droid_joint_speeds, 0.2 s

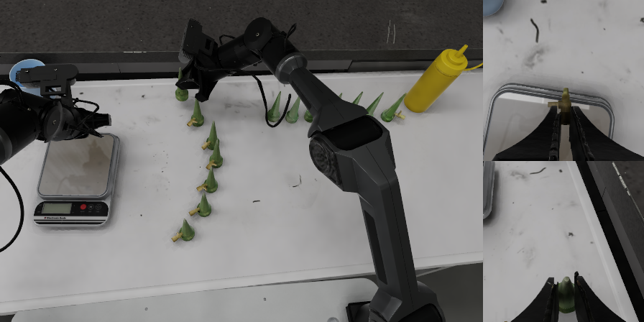R joints 20 145 -127 47 59 -78, 505 37 94, 15 72 -68, 98 -18 2, 13. L joints -12 97 -58 9 31 -28, 395 238 94, 45 2 -89, 7 -100 1, 7. Camera 2 5 718, 44 -11 -89, -8 -99 9

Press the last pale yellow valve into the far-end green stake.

[0.10, -0.11, 0.07, 0.03, -0.12, 0.07, 1.00, 0.16, 0.14, -0.24, -0.91, 0.24, 1.20, 1.00]
